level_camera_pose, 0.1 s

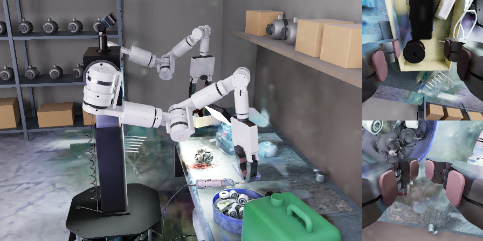R 294 789 1402, 13 99 0, -32 4 95, 24. L 119 678 2289, -6 99 13, -89 0 -45, 102. Camera 914, 0 34 94, 100 0 0
R573697601513599500468504595024 L530669822494599513411500455102

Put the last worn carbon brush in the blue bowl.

R573697603513599500469504595023
